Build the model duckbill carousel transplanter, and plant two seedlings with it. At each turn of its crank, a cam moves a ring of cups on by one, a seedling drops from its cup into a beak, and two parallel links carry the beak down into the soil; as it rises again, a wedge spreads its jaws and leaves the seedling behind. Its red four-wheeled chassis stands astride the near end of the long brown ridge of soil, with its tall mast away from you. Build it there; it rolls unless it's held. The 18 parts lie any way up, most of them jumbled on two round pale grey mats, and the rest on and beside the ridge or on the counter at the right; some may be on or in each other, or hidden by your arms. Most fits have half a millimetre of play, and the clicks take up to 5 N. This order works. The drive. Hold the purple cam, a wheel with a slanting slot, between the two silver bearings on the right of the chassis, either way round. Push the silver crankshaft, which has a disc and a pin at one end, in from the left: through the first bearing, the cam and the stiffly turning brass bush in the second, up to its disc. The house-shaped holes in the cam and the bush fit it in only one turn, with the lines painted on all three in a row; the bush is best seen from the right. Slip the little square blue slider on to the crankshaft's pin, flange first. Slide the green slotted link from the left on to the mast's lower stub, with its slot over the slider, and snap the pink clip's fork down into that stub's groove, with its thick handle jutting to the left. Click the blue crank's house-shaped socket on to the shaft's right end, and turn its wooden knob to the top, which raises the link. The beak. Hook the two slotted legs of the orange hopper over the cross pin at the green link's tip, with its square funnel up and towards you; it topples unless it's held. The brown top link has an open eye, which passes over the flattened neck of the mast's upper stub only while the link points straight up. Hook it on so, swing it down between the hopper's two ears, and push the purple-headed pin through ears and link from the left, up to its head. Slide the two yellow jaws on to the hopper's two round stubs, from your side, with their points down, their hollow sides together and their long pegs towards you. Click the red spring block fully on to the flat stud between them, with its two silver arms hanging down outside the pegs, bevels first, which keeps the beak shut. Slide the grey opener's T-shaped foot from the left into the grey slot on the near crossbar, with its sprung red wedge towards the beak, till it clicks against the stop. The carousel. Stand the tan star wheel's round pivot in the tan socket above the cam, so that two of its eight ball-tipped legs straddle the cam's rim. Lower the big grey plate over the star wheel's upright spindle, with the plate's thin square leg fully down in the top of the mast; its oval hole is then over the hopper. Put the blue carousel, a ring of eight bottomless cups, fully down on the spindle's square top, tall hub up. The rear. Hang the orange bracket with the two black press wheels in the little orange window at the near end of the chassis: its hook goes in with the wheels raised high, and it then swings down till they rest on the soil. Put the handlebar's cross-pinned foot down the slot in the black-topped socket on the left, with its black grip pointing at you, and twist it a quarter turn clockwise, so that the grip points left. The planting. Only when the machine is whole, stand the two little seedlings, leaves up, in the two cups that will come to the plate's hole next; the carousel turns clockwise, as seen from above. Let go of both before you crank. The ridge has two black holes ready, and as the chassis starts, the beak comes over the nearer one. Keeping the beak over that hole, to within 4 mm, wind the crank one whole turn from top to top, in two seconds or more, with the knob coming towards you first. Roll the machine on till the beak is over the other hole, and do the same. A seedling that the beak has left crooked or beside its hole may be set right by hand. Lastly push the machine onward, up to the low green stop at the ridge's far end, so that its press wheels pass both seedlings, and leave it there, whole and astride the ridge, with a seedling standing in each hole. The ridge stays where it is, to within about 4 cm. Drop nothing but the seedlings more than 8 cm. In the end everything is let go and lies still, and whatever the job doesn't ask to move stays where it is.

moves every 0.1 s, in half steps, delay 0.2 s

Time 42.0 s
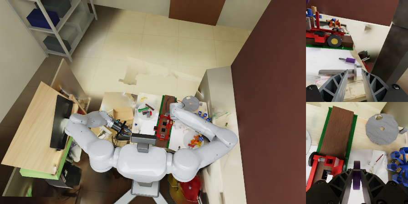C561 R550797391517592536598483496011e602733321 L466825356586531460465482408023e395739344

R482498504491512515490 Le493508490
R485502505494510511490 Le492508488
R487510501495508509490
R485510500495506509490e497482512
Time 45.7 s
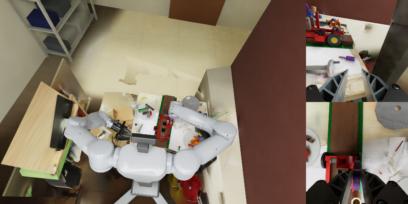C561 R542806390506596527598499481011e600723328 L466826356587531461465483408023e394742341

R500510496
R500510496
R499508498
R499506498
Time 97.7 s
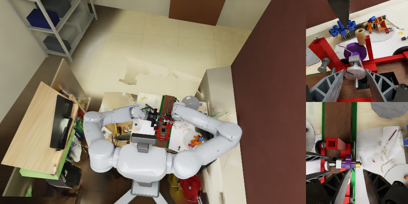C561 R546803382505598520598499480021e603716324 L529819385588548498482528406037e414749352

L504500500
L504500500
L504500500
L504500500
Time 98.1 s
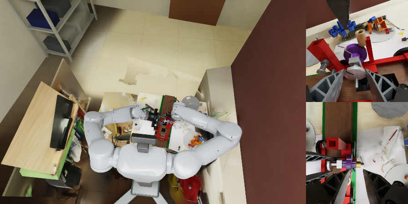C561 R546803382505598520598499480021e602716324 L530819385588548498482528406037e414749352

L504500500
L506500499
L506500499
L504500500
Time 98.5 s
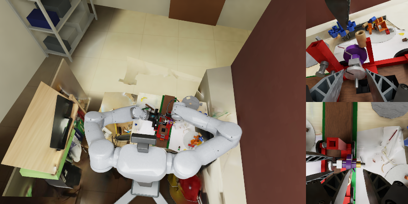C561 R546803382505598520598499480021e602716324 L531819385588548498482528406037e415750353

L503500501
L504500500
L504500500
L504500500
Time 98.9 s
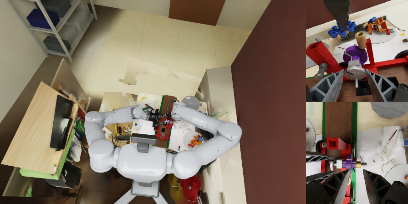C561 R546803382505598520598499480021e602716324 L532819385588548498482528406037e416750353

L504500500
L506500499
L506500499
L504500500
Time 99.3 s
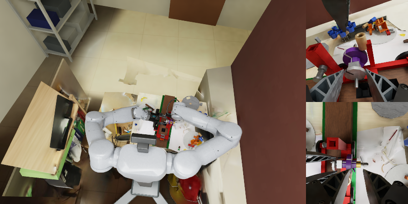C561 R546803382505598520598499480021e602716324 L533819384588548498482528406037e416750353

hold
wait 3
R515484493
R531468486
R521462502504492498500
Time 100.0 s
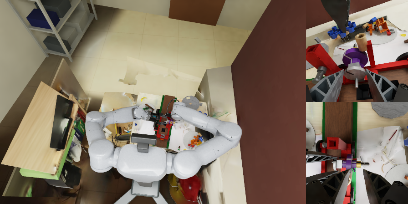C561 R546803381505598520598499481021e603716323 L534819384588548498482528406037e417750353

R497462523508484499500
R488472527509472496500
R489482525508466494500
R507494510504466494505
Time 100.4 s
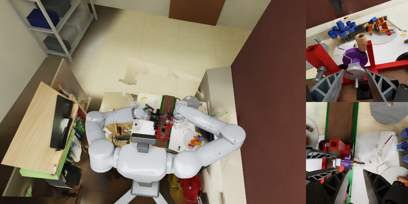C561 R548797382504597522599498490021e605714320 L534819384588548498482528406037e417750353

R522502499501466493505
R522504495499482494500
R520508491498490495500
R523510488496486495500
